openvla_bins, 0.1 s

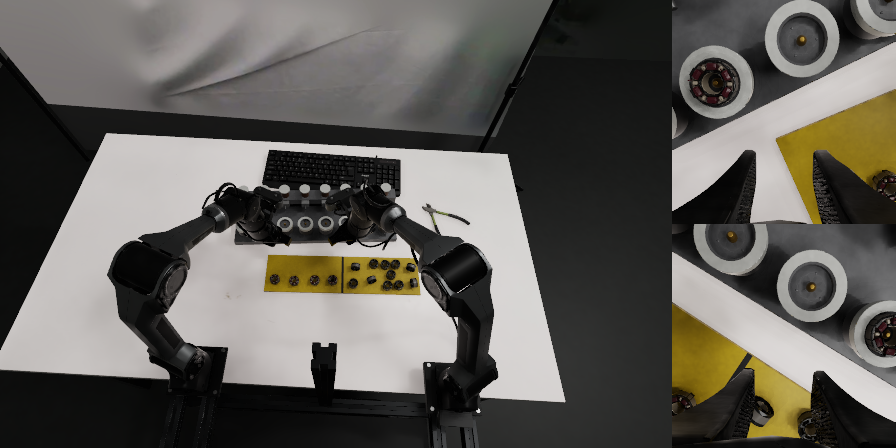R 47 31 1005, -12 35 93, 85 -45 27, 34. L -183 39 1000, 6 35 93, 91 37 -20, 33. Camera 983, 2 -50 -86

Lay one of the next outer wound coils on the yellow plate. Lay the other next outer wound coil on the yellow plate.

132 122 130 128 130 131 84 127 122 130 128 126 126 82
